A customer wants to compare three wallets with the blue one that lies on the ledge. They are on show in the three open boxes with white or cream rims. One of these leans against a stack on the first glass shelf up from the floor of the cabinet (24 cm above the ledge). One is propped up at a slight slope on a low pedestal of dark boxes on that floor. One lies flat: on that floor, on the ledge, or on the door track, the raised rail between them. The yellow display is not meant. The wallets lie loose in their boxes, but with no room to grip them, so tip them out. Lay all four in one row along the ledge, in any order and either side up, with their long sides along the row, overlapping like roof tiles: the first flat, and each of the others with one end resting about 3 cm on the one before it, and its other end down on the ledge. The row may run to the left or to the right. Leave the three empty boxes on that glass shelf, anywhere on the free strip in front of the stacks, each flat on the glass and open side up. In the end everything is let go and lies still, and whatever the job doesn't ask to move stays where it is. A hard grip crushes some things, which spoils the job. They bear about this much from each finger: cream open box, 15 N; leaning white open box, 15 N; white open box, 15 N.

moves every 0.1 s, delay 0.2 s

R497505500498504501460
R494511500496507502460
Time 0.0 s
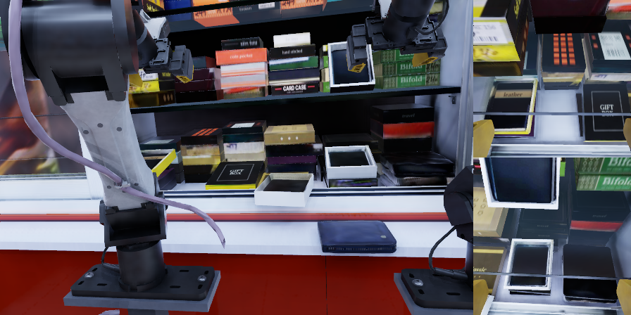C513 R574496412512555582599498487094 L464495431514556582599499484094

R483517500494509503460
R475521500492509503469
R474520500493509503479
R474517499494510503494
R474513498496510504500
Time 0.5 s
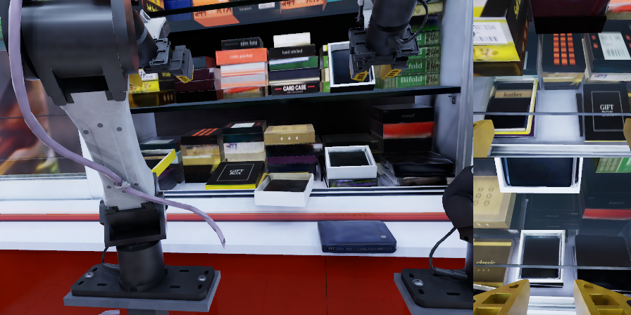C513 R564504414512563576599499485025 L464495431514556582599499484094

R471510498497510504500
R481507499499509503500
R481509498498509502500
R479511496498509501500
R471514496498508501500
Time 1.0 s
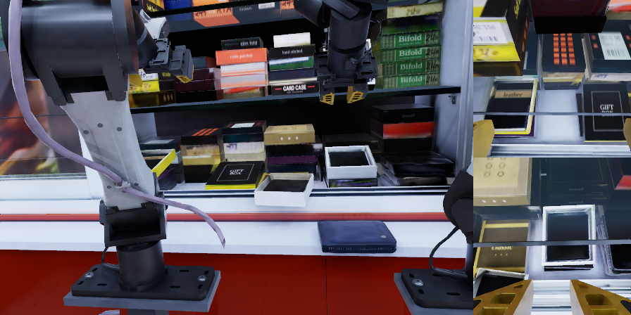C513 R552511413513569571598501481025 L464495431514556582599499484094

R479511497499507500500
R481511497499508500500
R479510497499508500500
R471514496499508500500
R480512496499507499500
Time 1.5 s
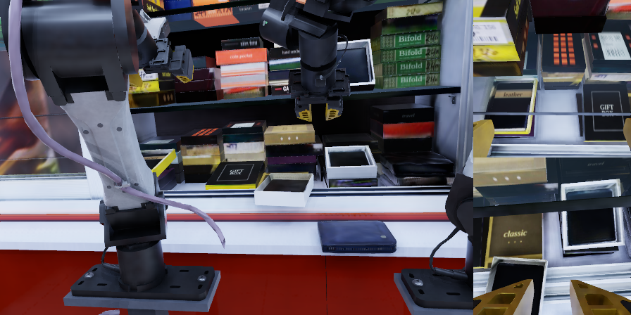C513 R539519412515573566597502476025 L464495431514556582599499484094

R481513495500507499500
R480512494500507499500
R472516493500507499500
R480512495500506498500
R482513494500506498500
